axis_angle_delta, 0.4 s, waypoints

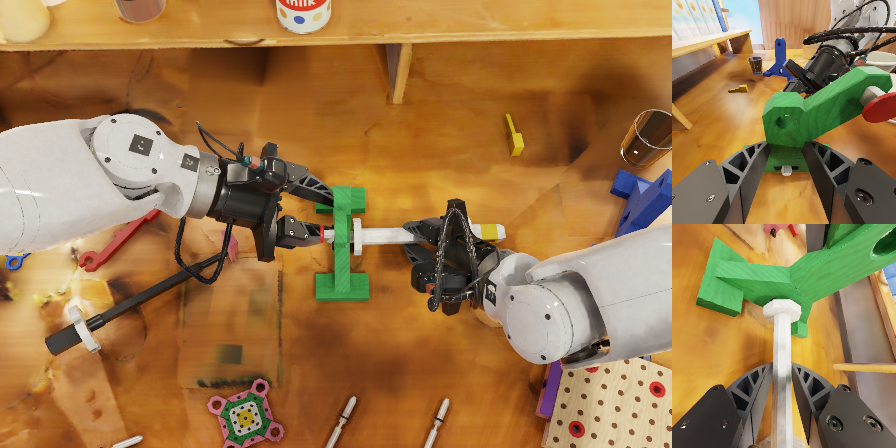R 417 -80 29, 62 48 -62, 71 -1 71, 20. L 421 32 91, -1 -86 -52, -100 2 -1, 44. Camera 94 39 784, 42 -1 -91, -4 -100 0

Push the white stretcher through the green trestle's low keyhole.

right position: -0.1 0.8 0.0; rotation: 0.51 0.22 0.83 0.3; gripper: 0.0
left position: 0.0 0.0 0.0; rotation: 0.88 0.48 0.03 0.1; gripper: 0.0
